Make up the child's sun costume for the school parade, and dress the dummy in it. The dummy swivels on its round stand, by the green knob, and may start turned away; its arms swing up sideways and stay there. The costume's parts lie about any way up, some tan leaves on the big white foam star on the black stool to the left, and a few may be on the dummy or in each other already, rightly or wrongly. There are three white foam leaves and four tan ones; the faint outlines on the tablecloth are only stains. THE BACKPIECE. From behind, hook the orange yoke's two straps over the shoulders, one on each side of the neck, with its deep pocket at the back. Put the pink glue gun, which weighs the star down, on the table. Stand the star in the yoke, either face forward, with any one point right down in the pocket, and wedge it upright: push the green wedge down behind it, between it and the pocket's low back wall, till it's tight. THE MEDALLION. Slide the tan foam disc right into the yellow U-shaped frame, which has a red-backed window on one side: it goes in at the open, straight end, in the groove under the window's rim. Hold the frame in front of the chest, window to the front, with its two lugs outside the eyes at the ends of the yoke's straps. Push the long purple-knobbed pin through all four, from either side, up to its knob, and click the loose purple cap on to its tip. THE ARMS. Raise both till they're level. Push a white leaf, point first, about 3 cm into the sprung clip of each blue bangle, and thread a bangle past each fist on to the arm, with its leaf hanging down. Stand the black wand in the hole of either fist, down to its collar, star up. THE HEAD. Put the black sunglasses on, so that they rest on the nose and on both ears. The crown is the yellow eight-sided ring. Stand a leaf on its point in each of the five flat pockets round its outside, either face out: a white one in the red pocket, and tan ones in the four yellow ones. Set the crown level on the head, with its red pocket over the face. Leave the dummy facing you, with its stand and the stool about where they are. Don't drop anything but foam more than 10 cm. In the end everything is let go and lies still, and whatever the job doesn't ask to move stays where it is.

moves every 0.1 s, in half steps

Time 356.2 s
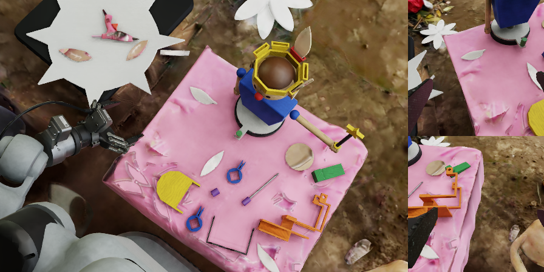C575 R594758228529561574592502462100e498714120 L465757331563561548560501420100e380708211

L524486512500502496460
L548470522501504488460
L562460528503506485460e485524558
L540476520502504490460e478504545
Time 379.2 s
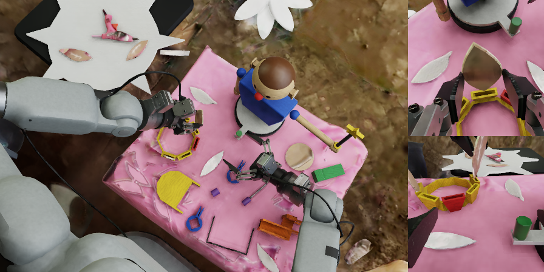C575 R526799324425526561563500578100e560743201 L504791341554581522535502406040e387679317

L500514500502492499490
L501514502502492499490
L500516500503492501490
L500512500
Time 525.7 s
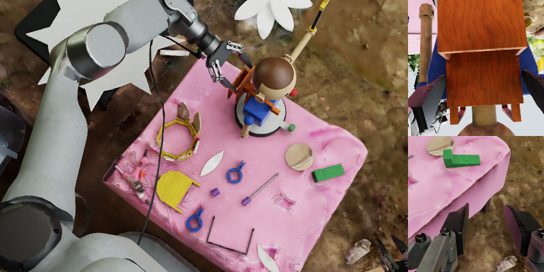C575 R624783260486568572598500520041e604668150 L538778364571550450557501582078e450685337

L504510498
L502510499
L502510499
L502512499
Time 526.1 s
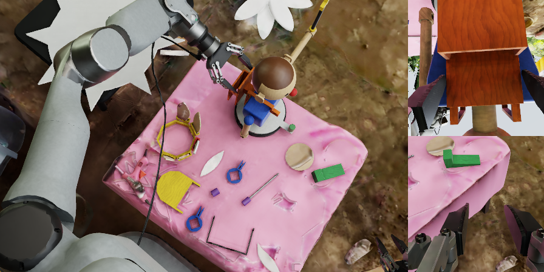C575 R624783260486568572598500520041e604668150 L538780364571550450557501582078e451687336

L502514499
L502512499
L502512499
L502512499
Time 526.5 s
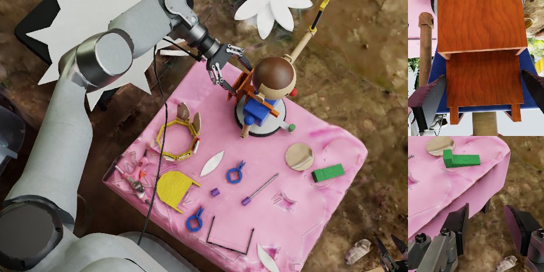C575 R624783260486568572598500520041e604668150 L538783364571549450557501582078e453690335

L502512499
L499510498
L498506496
hold
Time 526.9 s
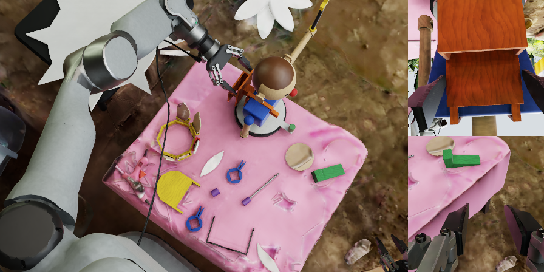C575 R624783260486568572598500520041e604668150 L538784364571549450557501582078e455691334

hold
hold
L501500497500500500514
L501500497498500501514
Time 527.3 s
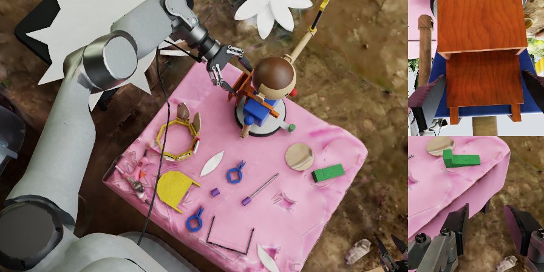C575 R624783260486568572598500520041e604668150 L538784364571549450557501582082e455691334

L500500500500500500512
L501502502500500500505
L500502500
L499504498
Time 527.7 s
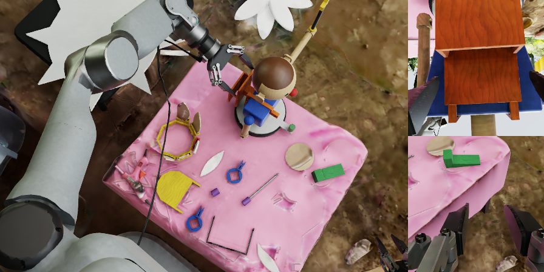C575 R624783260486568572598500520041e604668150 L538783364572549450557501582090e455691334

L496504497
L482490509
L465478520
L441462531502492499460
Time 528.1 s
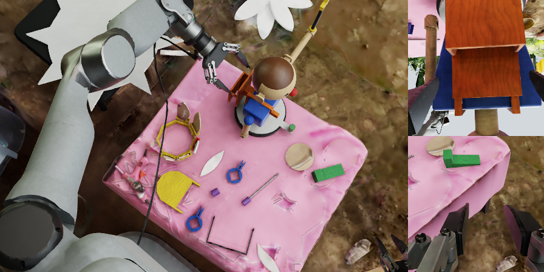C575 R624783260486568572598500520041e604668150 L535782365571549449557502582090e454690335

L430452530504484498460
L427452498504474500463
L440460468504470498482
L463470454499480498493
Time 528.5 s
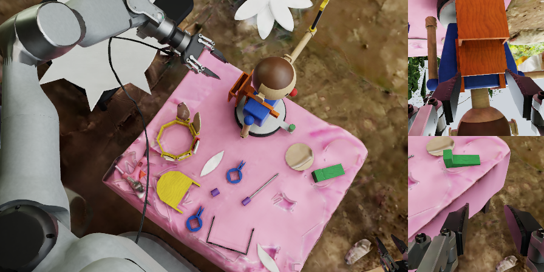C575 R624783260486568572598500520041e604668150 L520773369579551467540497592046e430668338

L461472455499480498500e390448479
L456464467505472497500e365454462
L466464473502476495500
L472464463502476495500
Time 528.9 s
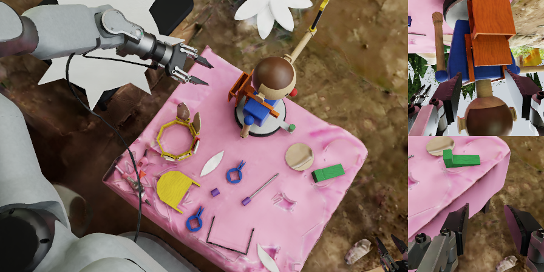C575 R624783260486568572598500520041e604668150 L512768364584551483524493597045e408660332

L457464470505470497500
L460476471501478497500
L468474469500476496500e402512434
L456470476504466495500e378530404
